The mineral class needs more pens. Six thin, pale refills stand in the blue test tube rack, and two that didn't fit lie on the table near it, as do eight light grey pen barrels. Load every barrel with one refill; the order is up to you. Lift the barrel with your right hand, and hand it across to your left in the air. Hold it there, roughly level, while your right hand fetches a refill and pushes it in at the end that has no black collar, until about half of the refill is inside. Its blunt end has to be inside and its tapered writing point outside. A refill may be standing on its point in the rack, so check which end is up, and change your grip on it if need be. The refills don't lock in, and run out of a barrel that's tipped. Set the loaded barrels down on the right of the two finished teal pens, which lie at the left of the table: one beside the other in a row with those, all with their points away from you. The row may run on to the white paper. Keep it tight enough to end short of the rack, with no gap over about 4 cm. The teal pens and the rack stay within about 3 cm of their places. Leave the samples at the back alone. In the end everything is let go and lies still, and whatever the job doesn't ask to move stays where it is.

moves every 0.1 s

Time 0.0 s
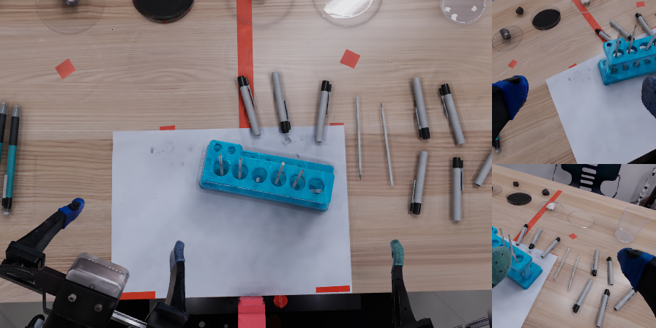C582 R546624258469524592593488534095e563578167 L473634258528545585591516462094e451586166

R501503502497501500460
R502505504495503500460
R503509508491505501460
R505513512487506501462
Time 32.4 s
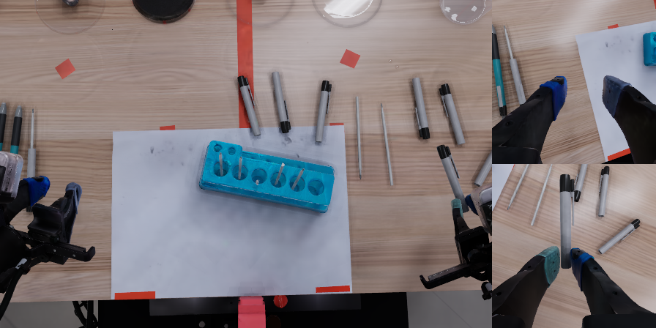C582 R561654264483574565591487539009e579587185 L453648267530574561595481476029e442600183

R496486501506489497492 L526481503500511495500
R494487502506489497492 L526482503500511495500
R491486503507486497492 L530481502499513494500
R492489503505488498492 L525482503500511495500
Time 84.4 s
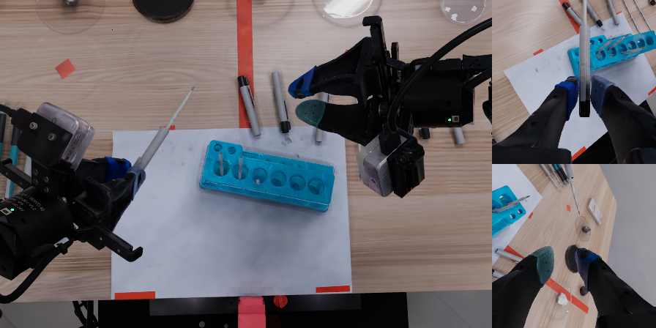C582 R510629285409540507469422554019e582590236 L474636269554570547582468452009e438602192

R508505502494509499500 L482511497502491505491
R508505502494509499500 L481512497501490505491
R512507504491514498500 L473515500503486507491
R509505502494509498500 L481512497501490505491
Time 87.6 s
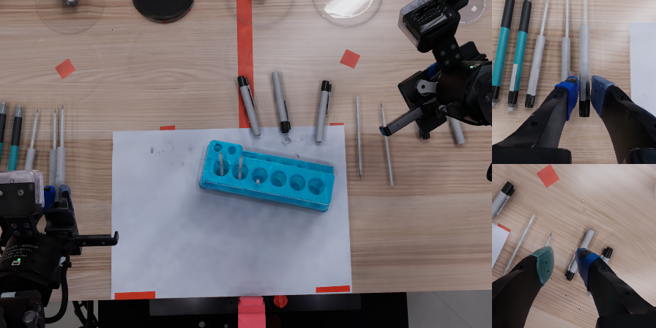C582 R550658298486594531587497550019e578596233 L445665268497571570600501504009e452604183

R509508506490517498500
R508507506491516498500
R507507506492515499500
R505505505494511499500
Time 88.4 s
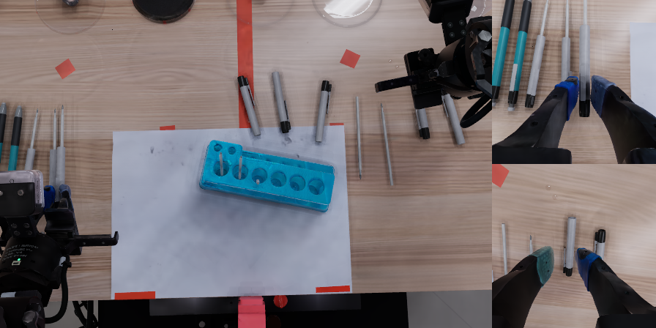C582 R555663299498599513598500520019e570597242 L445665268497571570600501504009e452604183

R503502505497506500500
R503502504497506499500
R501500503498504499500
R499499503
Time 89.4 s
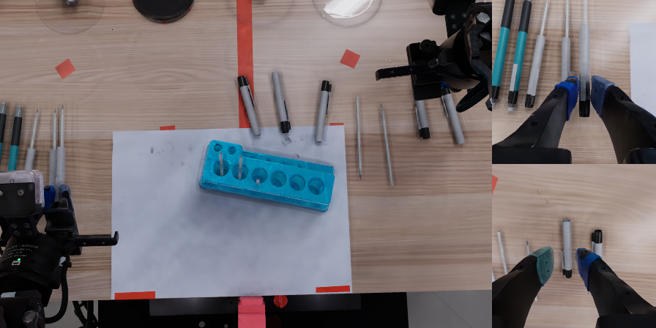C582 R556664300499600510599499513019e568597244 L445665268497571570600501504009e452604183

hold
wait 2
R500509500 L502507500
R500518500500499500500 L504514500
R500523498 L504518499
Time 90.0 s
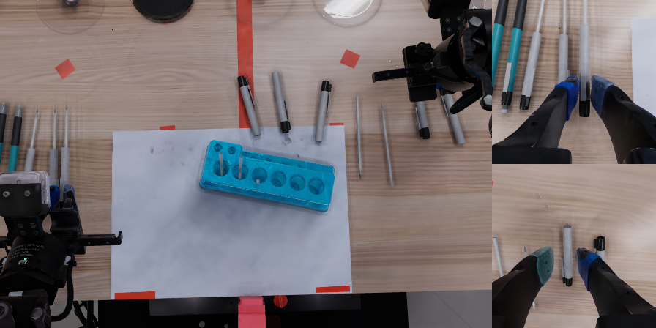C582 R556667301499599510599500513019e566597245 L445668268497571570600501503009e453605184

R501523498500499500500 L503519500
R501515499 L501513500
R501508499 L501508500
R501503501500500500481 L501503500500500499514
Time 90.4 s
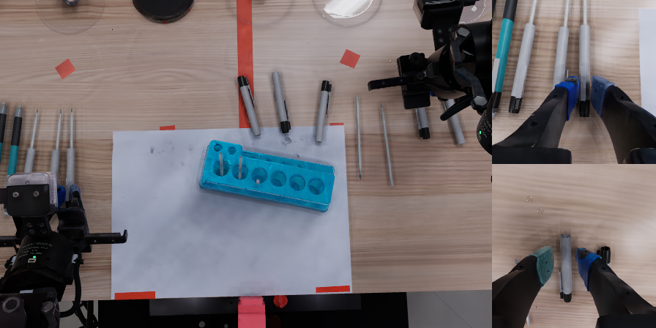C582 R556674300499599510599500514014e563598246 L445673268496571571600501504010e453606187

R500501500500499500481 L501502498
R501501499500500500492 L501502498
R501501499500500500492 L501501498500500500492
R501493499500500500492 L501493498500500500491
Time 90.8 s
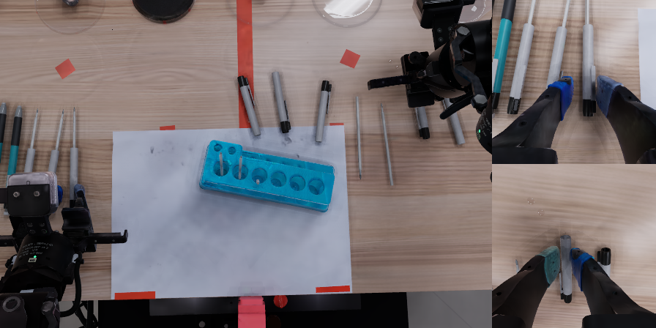C582 R556673300499600510599500514009e563598246 L446673268497571571600501503016e453606186

R500484499 L501486498499500499494
R496473498502504506492 L503469500500501499516
R492467497504508511492 L503457500500503499517
R491465496505510513492 L513457501500509496510
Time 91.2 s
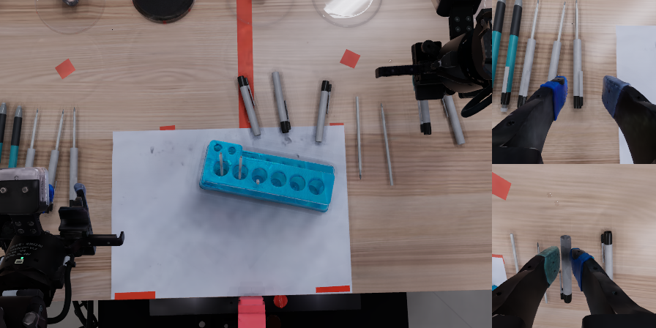C582 R554664300492599513599507509009e569598242 L447663268500572569600499502028e453603183

R487465495505510515492 L523464501499514493500
R484468494505510515492 L527470501497516492500
R482470494505511515492 L527473501497516492500
R477475492504511515492 L527473502498516492500
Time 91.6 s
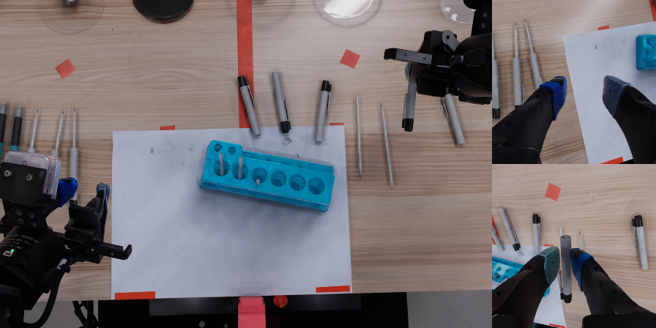C582 R547650299473594522596529494009e574598234 L458652267523574563597485481030e447601182

R474479492504510515492 L527473503499516492500
R470483492505510515492 L526473504499516493500
R468485492505511514492 L527474503498516493500
R477492493503506509492 L517483503500510495500
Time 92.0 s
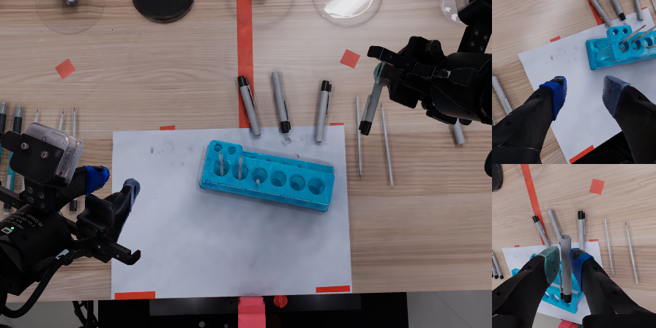C582 R535642295458584534585550482009e573602226 L470641268547571552587472460030e441602188

R477492494503505510492 L517483502500510495500
R472489495504509513492 L523481499498514493500
R477493493502506510492 L517483503501510496500
R478493493502507509492e478512483 L515485503500509497500
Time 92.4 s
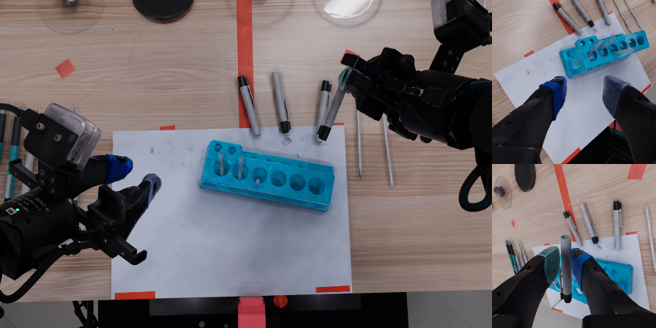C582 R526639294451576542575562477009e568606220 L478635268559568543578464449030e439603193

R473489495504510512492e470515479 L520482500498512494500
R475491493503506511492 L513486502500508496500
R478493493502507510492 L508492501500505498500
R474489495504510512492 L508493499499505498500
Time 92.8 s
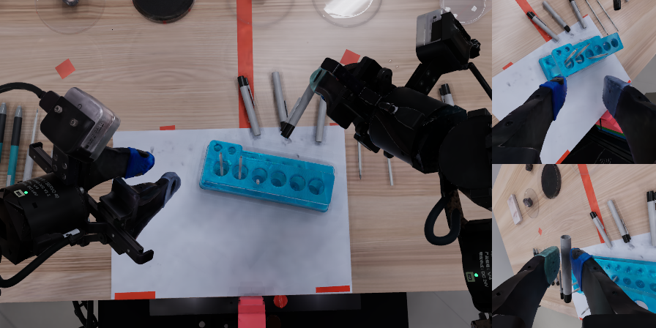C582 R516635292445566552562574472009e558610213 L483630269568565535570459442030e437604198

R477492493502506510492 L506494501500504499500
R478493493502506510492 L501498501
R473490494504510512492e468501478
R476493492502506510492e476500483
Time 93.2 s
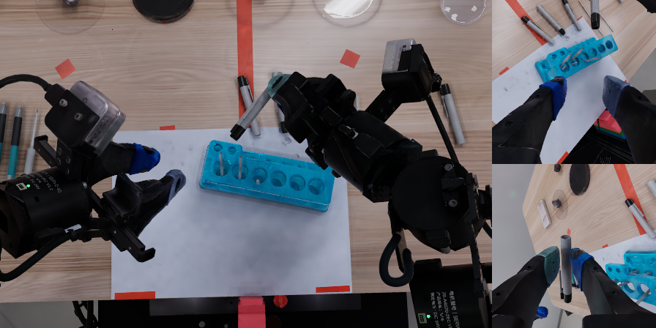C582 R507632290443555560548582470009e549611206 L484629269569564534568459440030e437604200

R477494488501504507492
R476494486502506507492
R471494483501503508492
R479498483500502504492e499496485
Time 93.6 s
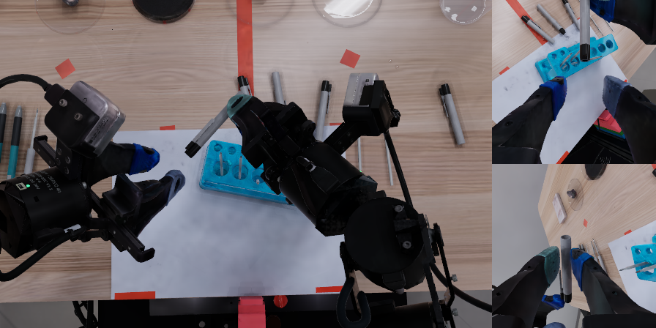C582 R497630285441549564537587469009e542610199 L484629269569565533568459440030e437604200

R484499484e507497489
R486501483
R489501487
R492500490
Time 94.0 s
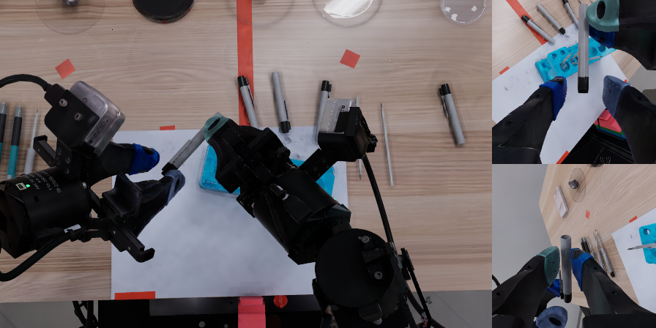C582 R491629279441548565537588469009e543609195 L484629269569565533568459440030e436604200

R493500491e508499497
R494500493e510499498
R495501493
R495500493
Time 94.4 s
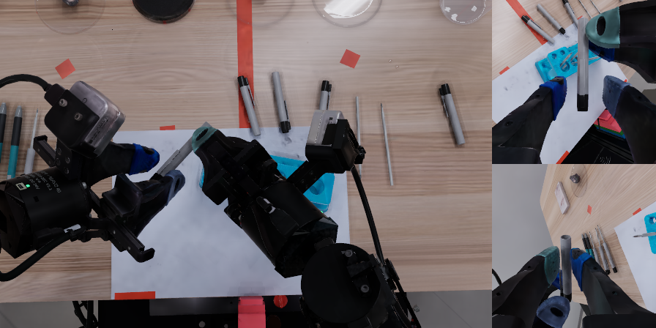C582 R489629277441547566536588469009e544608194 L484629269569565533568459440030e436604200

R496501493
R496501494
R498500497
R499500498e505500500
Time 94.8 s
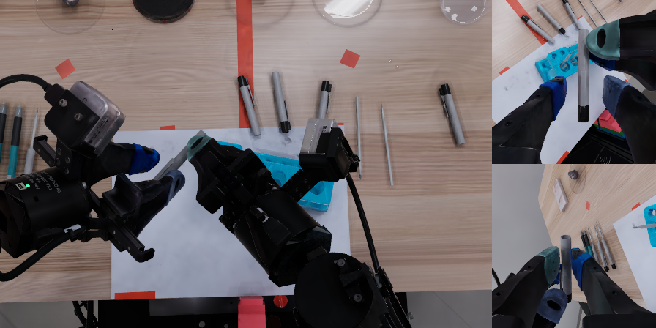C582 R488629275441548565536588469009e544608193 L484629269569565533568459440030e436604200

Re505500501
hold
hold
hold
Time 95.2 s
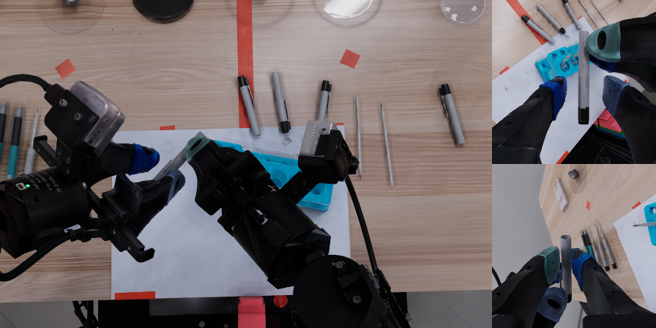C582 R488629275441548565536588468009e545608193 L484629269569565533568459440030e436604200

L499500498500500500488
L498500497500500500488
L498500498500500500475
L500500498500500499481
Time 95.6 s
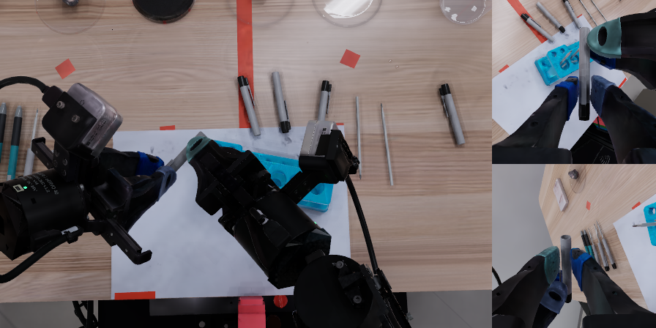C582 R488629275441548565536588468009e545608193 L483629268569565533568458440009e436604199

L500500499500500500492
L500501499500500500492
R500500500500500501516 L500500499500500500492
R501500500500500501516
R508496496500500500511
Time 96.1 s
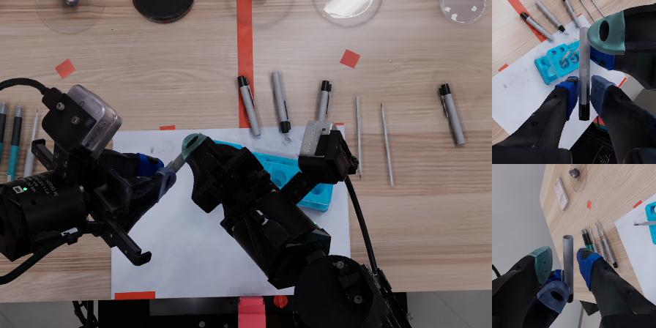C582 R488629275441547565536588469023e546608193 L483630268569565533568458440009e436604199

R514492492
R523491487504497498494
R528491484508494496494
R522499489511492493500
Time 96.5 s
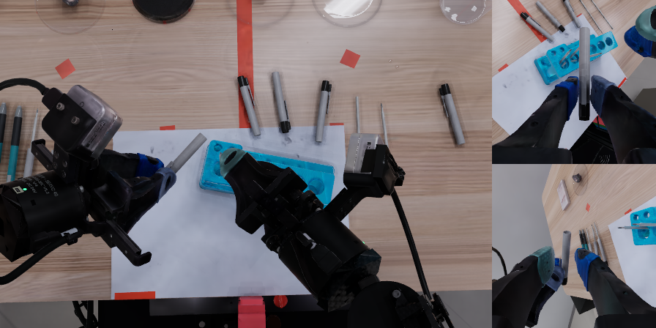C582 R497625271439543566541589479018e555605189 L483629268569565533568458440009e436603199

R510505494513490493500
R506510495513490492500
R508513495513490491500e514494499
R508512496513490491500
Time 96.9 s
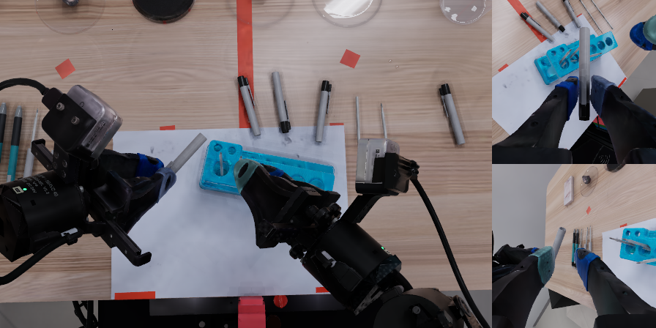C582 R500626270433535565551586506018e563602189 L483629268569565533568458440009e436603199

R508513496513490491500
R507512496514490492500
R508511497514490492500
R508511498514490491500
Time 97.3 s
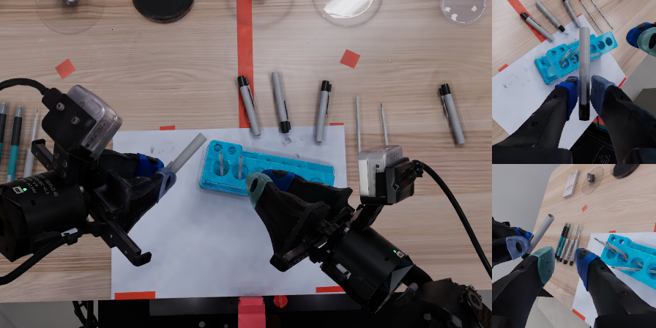C582 R502630268427530562557576531018e568600192 L483629268569565533568458440009e436603199

R508510498514490491500
R507510498514490492500
R507510498514490492500
R507511497513490492500
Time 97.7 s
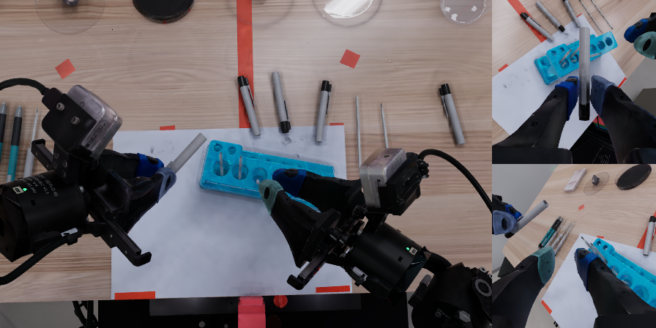C582 R505633268422525558559562552018e572600194 L483629268569565533568458440009e436603199

R507510497514489492500
R507510497514489492500
R507510498514490492500
R507511497514490492500
